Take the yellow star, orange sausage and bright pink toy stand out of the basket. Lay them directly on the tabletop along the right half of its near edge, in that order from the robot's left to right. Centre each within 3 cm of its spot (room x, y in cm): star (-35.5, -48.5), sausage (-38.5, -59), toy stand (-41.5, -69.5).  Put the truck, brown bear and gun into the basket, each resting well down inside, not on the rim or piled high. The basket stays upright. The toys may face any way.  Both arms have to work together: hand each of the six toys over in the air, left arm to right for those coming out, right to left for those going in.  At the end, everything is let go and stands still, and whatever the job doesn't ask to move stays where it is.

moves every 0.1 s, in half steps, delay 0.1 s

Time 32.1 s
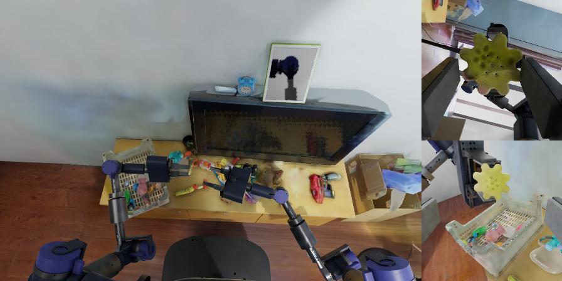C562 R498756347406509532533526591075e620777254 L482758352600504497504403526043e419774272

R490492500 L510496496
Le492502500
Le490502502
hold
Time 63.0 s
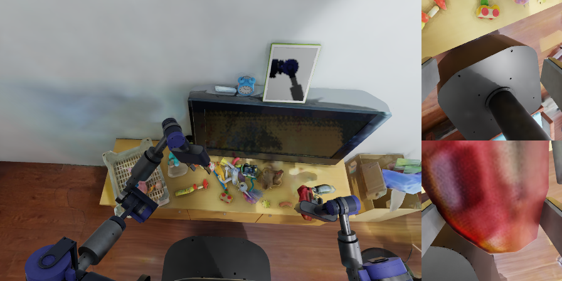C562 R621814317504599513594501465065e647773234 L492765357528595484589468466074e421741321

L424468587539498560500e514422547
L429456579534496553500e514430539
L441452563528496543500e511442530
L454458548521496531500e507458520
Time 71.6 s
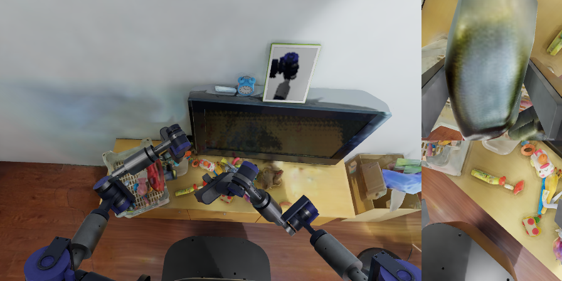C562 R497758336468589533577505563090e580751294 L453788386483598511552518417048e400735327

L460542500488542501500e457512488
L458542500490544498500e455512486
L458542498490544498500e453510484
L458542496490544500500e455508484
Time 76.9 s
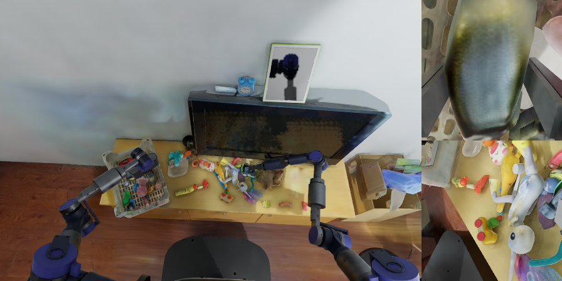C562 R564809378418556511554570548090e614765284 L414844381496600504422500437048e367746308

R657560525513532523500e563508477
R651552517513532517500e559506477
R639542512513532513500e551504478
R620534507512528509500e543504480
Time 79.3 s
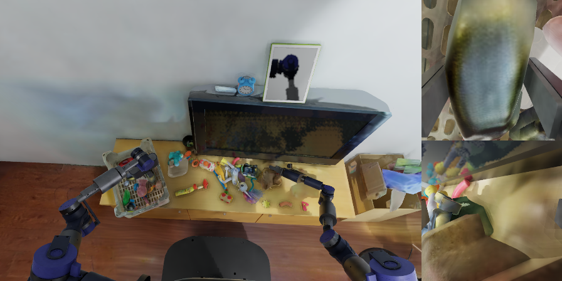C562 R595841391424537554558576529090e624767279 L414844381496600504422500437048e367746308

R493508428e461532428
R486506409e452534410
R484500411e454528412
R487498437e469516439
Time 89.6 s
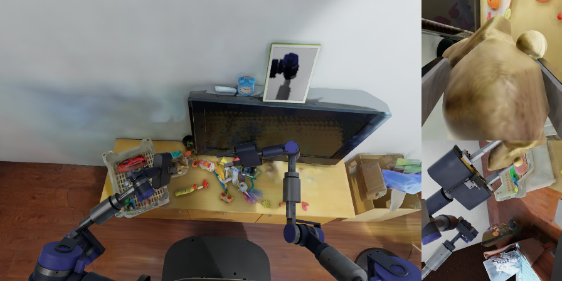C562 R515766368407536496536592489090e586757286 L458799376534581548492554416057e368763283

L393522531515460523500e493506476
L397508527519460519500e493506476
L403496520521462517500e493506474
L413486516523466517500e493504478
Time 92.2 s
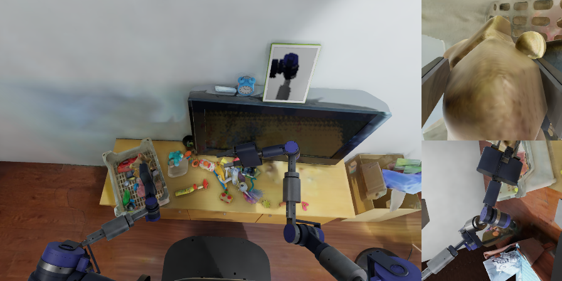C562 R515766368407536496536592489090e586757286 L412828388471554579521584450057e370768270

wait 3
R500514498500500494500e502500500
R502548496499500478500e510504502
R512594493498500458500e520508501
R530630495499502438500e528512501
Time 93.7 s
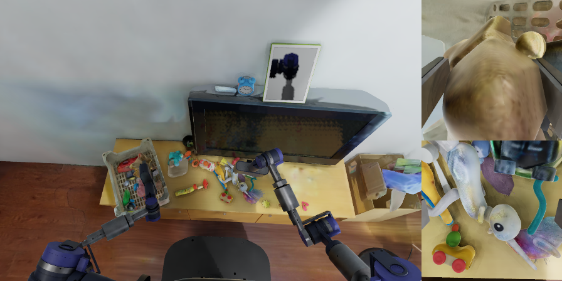C562 R550821372492598519598511487090e602764286 L412828388471554579521584450057e370768270

R520506507506500490500e508502500
hold
hold
hold
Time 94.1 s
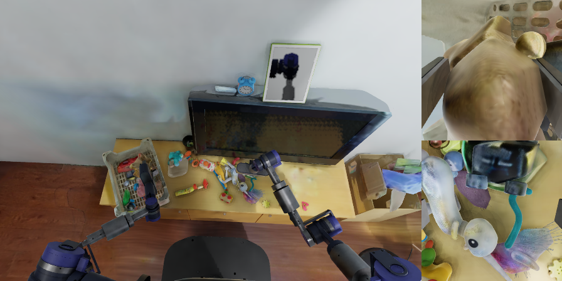C562 R556824374503597525599501486090e604764286 L412828388471554579521584450057e370768270

hold
R500522510500502500500e498498502
R507572526500508500500e492496504
R513606531500514500500e486494507
R513590521500512500500e488494507
R502538508e494498502
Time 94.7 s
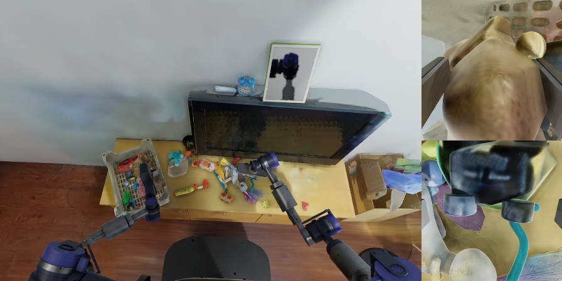C562 R559840379505597525598500479090e603764286 L412828388471554579521584450057e370768270

R500506502
hold
hold
hold
R500500500500500500494 L500500500500502500528
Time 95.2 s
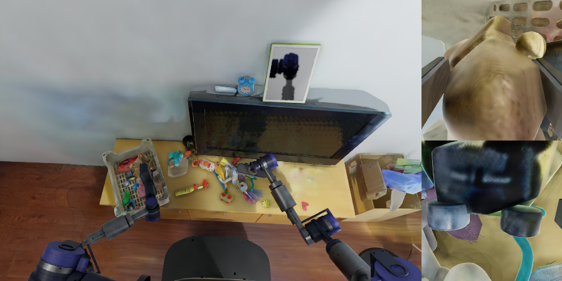C562 R560843380505597525598500478090e603764287 L412828388471554579521584450056e370768270

R500500500500500500494 L500500500500502500528
R500500500500500500488 L498500500500500500514
R500500500500500500488
R500500500500500500488
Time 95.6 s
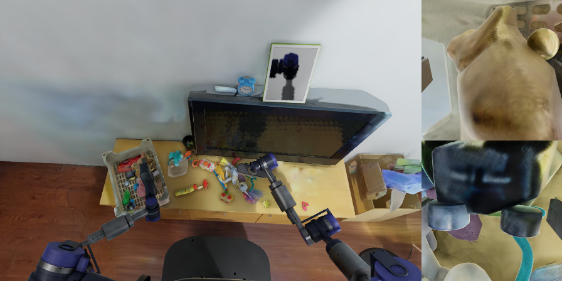C562 R560843380505597525598500478077e603764287 L413828388472554579521584450084e370768270

R500500500500500500488
R498500500500500500488
R500500500500500500494
R500500500500500500494
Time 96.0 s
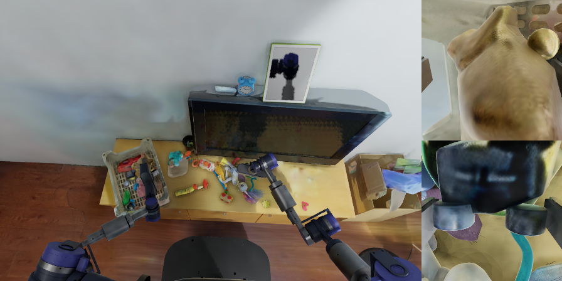C562 R560843380505597525598500478071e603764287 L413828388472554579521584450084e370768270

R500490500500500500494 L503490488
R500482500500500500504 L507480472
R496466500502498500500 L514462453496500498500
R490452498504496500500 L519448441494500496500
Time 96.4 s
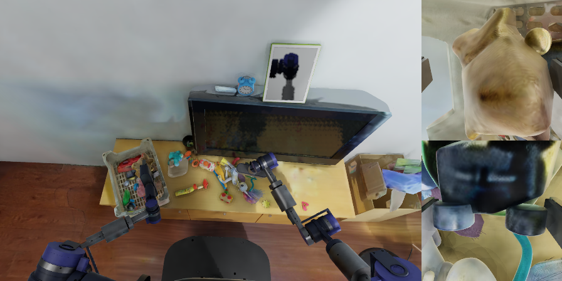C562 R559840379505597525598501478071e603764286 L415825383472554579521584450084e369768268

R472448491516486501500 L532446453483498489506
R455450488526478501500 L543450468473498481506
R447460480526476501500 L549448486471496477500
R443458480528476501500 L552452492469496479500
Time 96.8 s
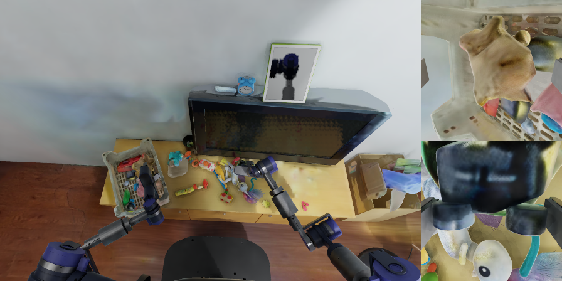C562 R552829378500593538599504489071e605767281 L421814374477568570528573438090e370769268

R439458481528476501500 L558450495471498477500
R437460479526476499500 L558448497471498477500
R437456481528476501500 L558450497469496479500
R437456481528476501500 L558448497471496479500
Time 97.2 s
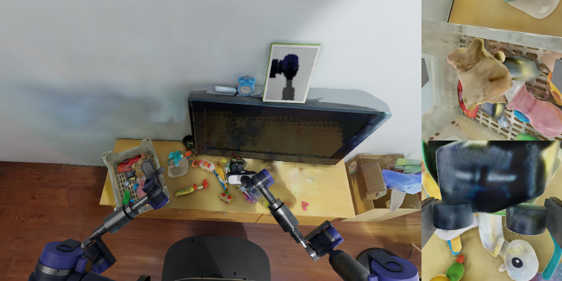C562 R539819375492583556600505508071e608771272 L433804373487585552540552425090e382769278

R437458479528476501500 L560448497471498477500
R437456481528474501500 L558450497469498477500
R437458479528474501500 L558448497469498477500
R437458481528476501500 L558448497471498479500
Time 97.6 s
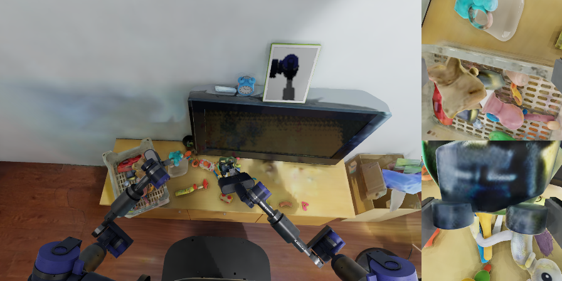C562 R525809371480569569596502527071e611774267 L445794372501595531548527416090e396766292

R437458479526476501500 L558448497471498479500
R437456481528476501500 L560448497469498477500
R437456481528476501500 L560446497469498477500
R437456479528476501500 L558446497471496479500
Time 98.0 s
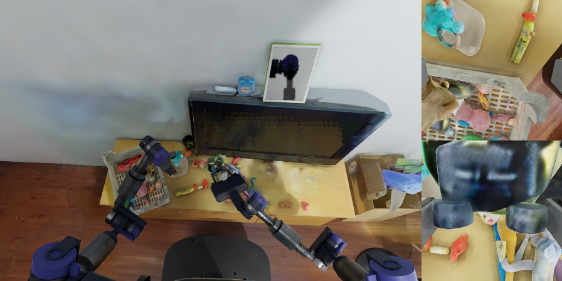C562 R512800367466553577590495543071e614775265 L456784371516598509551499414090e409759304

R437454481528476501500 L558448497471496479500
R437456481528476501500 L558448495469498479500
R439458481528476501500 L556446496469498479500
R439456481528476501500 L556446496471498479500
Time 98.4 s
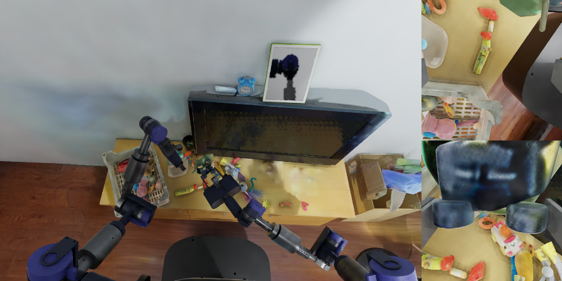C562 R499791363452537580581486556071e616775265 L468774369530594487551472419090e419750314

R447462482522480499500 L548454498475498481500
R455468486518484499500 L540462498479498485500
R476482493510492500500 L522480499490500492500
R494496498 L508494500
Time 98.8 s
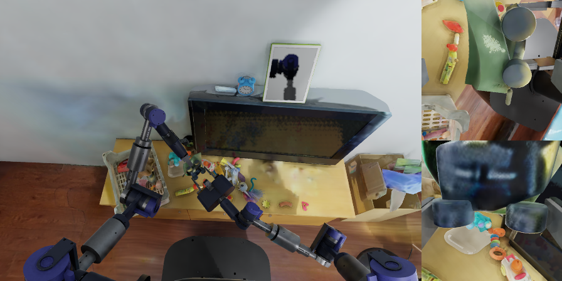C562 R489783359441524577574477564071e617774268 L477765369541587473548454426090e425743319

hold
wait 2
L514528491e503514486
L537580472498500500500e508540460
L540592462e510544454
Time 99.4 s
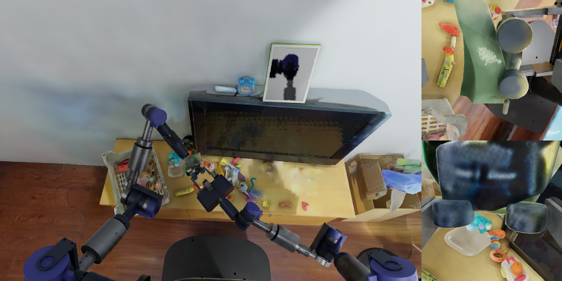C562 R488783359441524577573476564071e617774268 L480769368542586472548453426090e426744318

L521550477e505524474
L504512494
hold
hold
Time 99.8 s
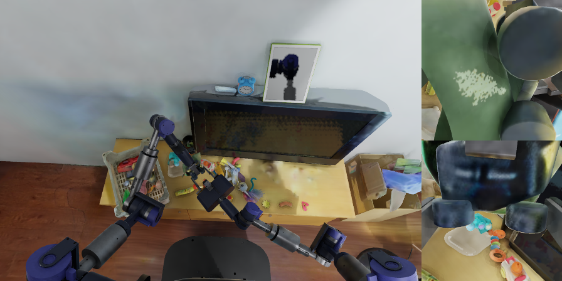C562 R488783359441524577573476564071e617774268 L484779363542586470548451427090e427749313

hold
L500500500500502500494
L500500500500502500494
L500500500500500500488
L500500500500500500488
L500500500500500500488
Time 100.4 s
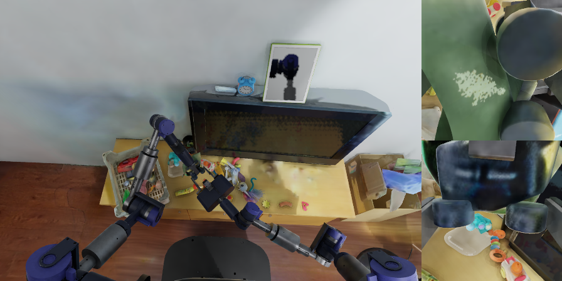C562 R488783359441524577573476564071e617774268 L484778363542586471547452426078e427749313

L500500500500500500488
L500500500500500500488
L500500500498500500488
L500500500500500500494
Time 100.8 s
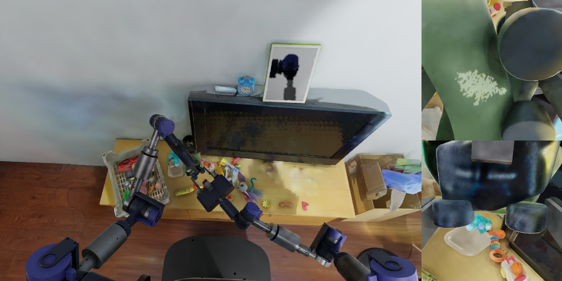C562 R488783359441524577573476564071e617774268 L484778364542586471547452426067e427749313

L500500500500500500494
L500500500500500500494
L502500500500500500504
hold
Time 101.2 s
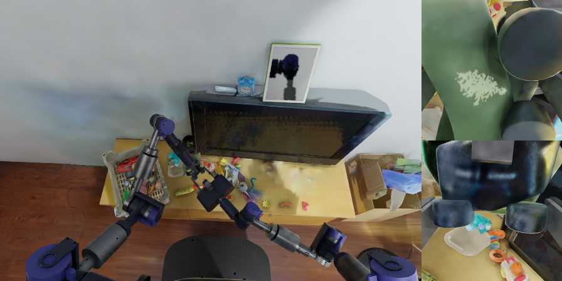C562 R488782359441524577573476564071e617774268 L484778364542586471547452426067e427749313

hold
R500500500500500500519
R500500500500500500519
R500500500500500500507
hold
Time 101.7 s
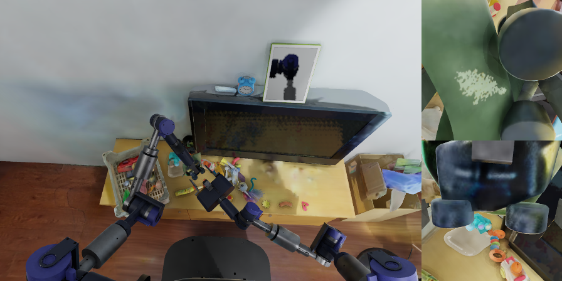C562 R488782359441524577573476564090e617774268 L484778364542586471547452426067e427749313

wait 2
R508490490
R517480477
R525470469
R530470463
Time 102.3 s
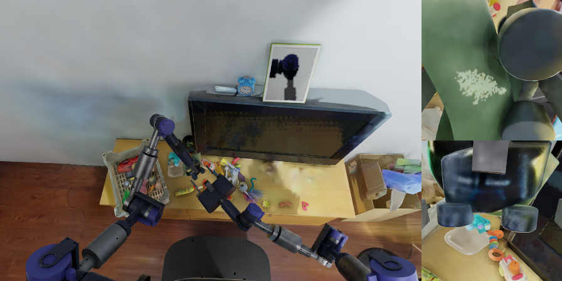C562 R490780357441524577573475564090e619774267 L484778364542586471547452426067e427749313

R532466459
R534466456
R521482475
R506496494
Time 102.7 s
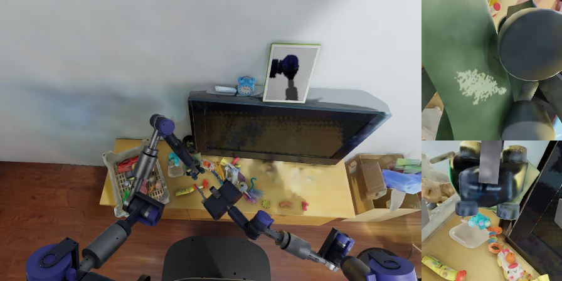C562 R496773348441524577573475564090e625775264 L484778364542586471547452426067e427749313

hold
hold
L463522520504494504500e480510497
L365580568515480513500e425532487
L233638610527466531500e363552470
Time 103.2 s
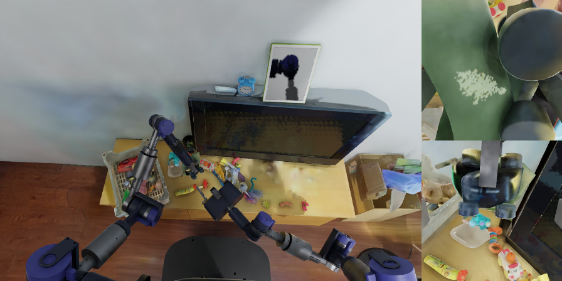C562 R497772347441524577573475564090e625775263 L478782367541588475551455426067e423750312

L305594569517476523500e403534476
L254586555519478531500e388530467
L138594564532478551500e344532447
L235560532518482539500e388520461
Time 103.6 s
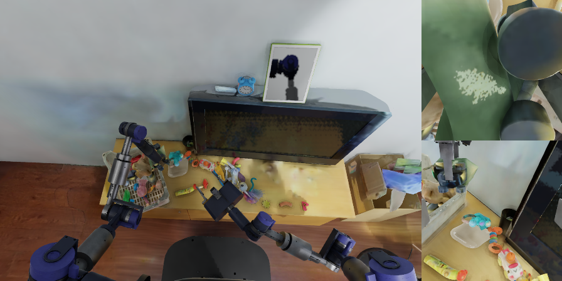C562 R497772347441524577573475564090e625775263 L424804385522598498571483432067e400758306

L292524509511490534500e416506468
L312512508513494529500e424504467
L386506499507494518500e455502480
L482504497
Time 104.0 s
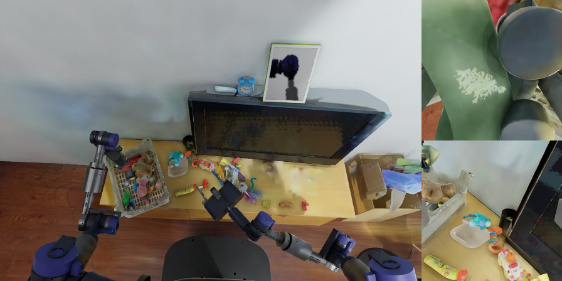C562 R497772347441524577573475564090e625775263 L378811387497600509578507438067e380760299

hold
hold
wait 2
L500526502e502502496
L500584504e505510484
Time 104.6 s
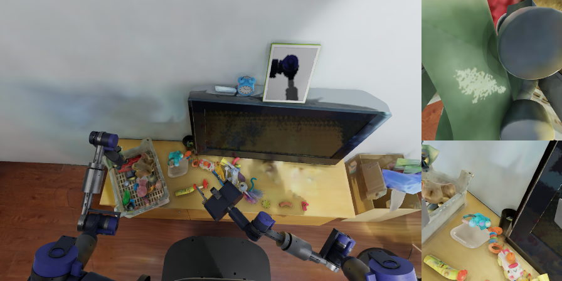C562 R497772347441524577573475564090e625775263 L378811388497599510578508438067e379761297

L500630496e507518474
L500610490e507514478
L500550492e504506492
L498510496
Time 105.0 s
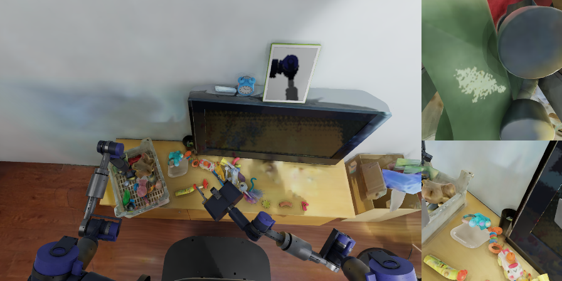C562 R497772347441524577573475564090e625775263 L378832387497600509578508438067e380763293

hold
hold
hold
hold
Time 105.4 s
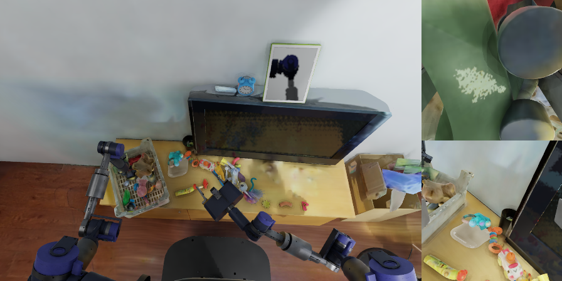C562 R497772347441524577573475564090e625775263 L378832387497600509578508437067e380764293

L500500500498502500514
L500500500498502500512
hold
hold
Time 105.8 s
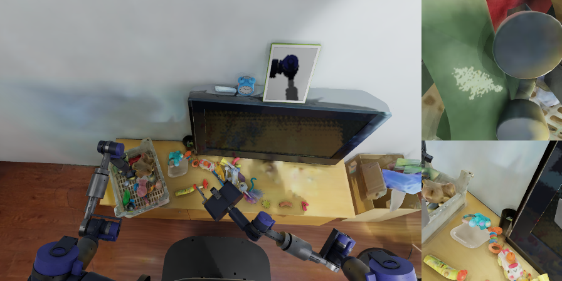C562 R497772347441524577573475564090e625775263 L378832387497600509577508437079e380763294

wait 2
L500484500
L500466500
L500448502
L500438502
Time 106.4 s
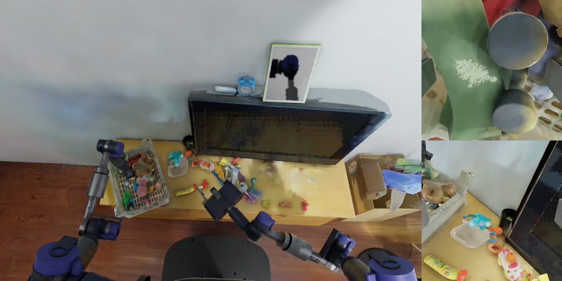C562 R497772347441524577573475564090e625775263 L379828387497600508577507436079e380763294

L500424502500500500511
L500414500500498500511
L500410502
L500412502
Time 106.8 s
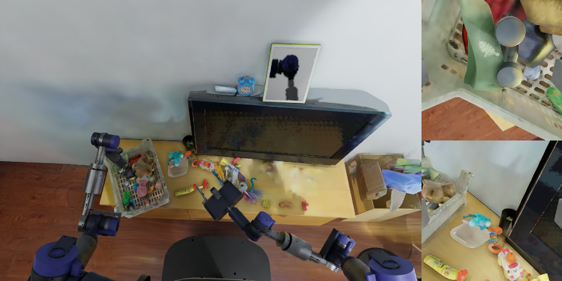C562 R497772347441524577573475564090e625775263 L379812387497600508577507437090e380761298

L500448502
L500484502
hold
hold
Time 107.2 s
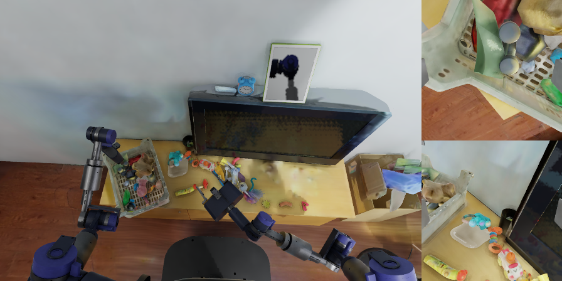C562 R497772347441524577573475564090e625775263 L379802388497600509577508437090e379758301

hold
hold
hold
hold
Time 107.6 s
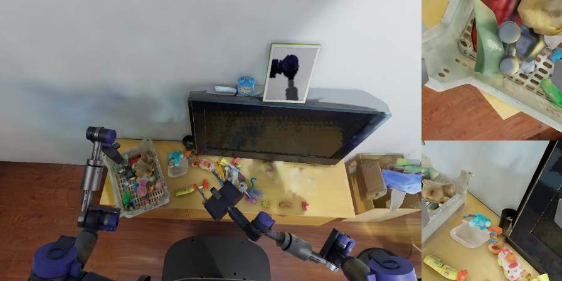C562 R497772347441524577573475564090e625775263 L379802388497600509577508437090e379758301

hold
hold
hold
hold
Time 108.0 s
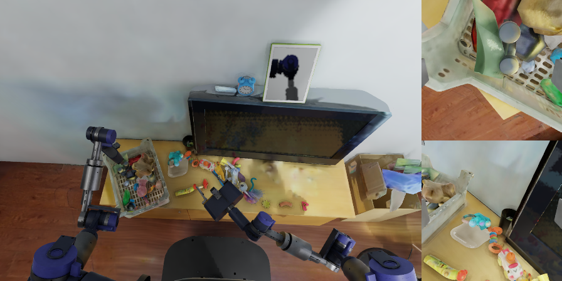C562 R497772347441524577573475564090e625775263 L379802388497600509577508437090e379758301

hold
hold
hold
hold
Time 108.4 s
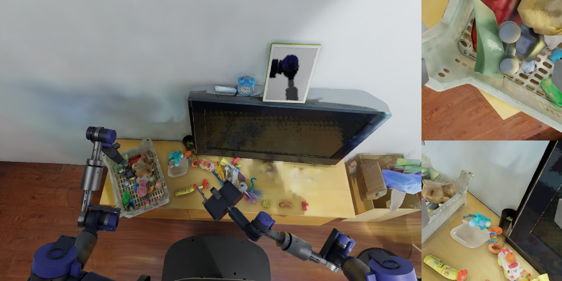C562 R497772347441524577573475564090e625775263 L379802388497600509577508437090e379758301

done
